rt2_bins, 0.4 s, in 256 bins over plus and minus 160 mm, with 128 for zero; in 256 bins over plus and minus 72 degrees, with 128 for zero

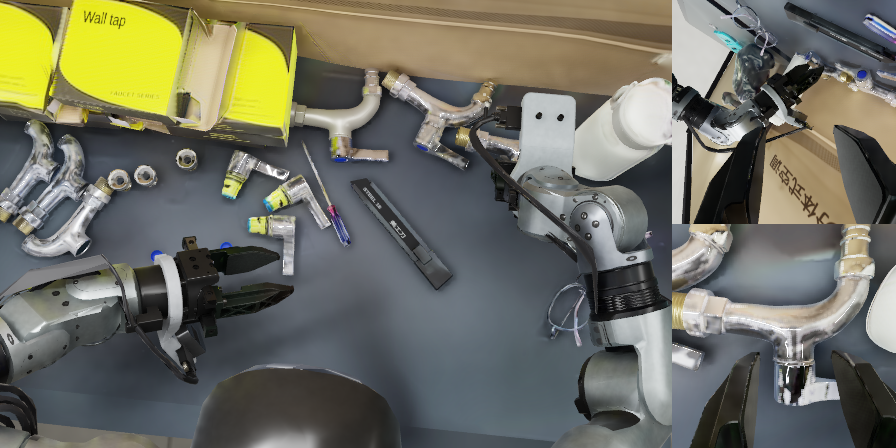R 342 -179 26, 42 0 -91, -1 -100 0, 39. L 197 61 119, 29 -88 -38, 72 46 -51, 37. Camera 121 -4 943, 15 2 -99, 11 -99 0

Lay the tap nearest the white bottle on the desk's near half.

0 128 128 124 128 128 128 135 128 128 128 128 128 128 142
